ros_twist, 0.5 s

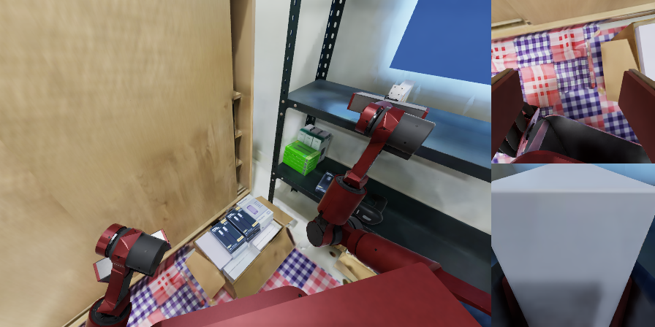R 525 -559 844, 53 -82 -22, -84 -54 0, 28. L 426 217 473, 32 12 -94, 36 -93 0, 59. Base. Head -14 40. Camera 89 -14 1087, 74 -18 -64, -24 -97 0

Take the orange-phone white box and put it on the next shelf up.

right_twist: {linear: {x: 0.000, y: 0.000, z: 0.001}, angular: {x: 0.00, y: -0.01, z: 0.00}}
right_gripper: {position: 0.068}
left_twist: {linear: {x: 0.000, y: 0.000, z: 0.000}, angular: {x: 0.00, y: 0.00, z: 0.00}}
left_gripper: {position: 0.060}
cmd_vel: {linear: {x: 0.000, y: 0.000}, angular: {z: 0.000}}
head: {pan: 0.00, tilt: 0.00}
